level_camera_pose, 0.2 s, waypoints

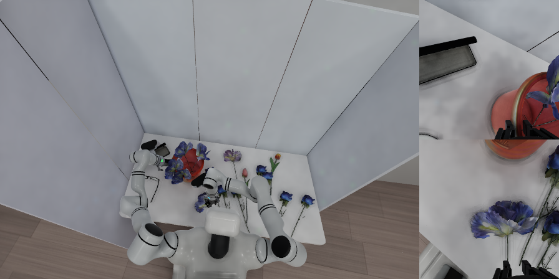R 36 1264 351, 5 100 -6, 81 0 59, 25. L -207 1204 577, 33 89 33, 92 -38 11, 21. Camera 1361, 1 85 53, 100 -1 0
R509816338505600494581500559025 L448801394533589533592462511021

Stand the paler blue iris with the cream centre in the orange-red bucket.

R507835340505600494581500559024 L448801394533589532592463511000
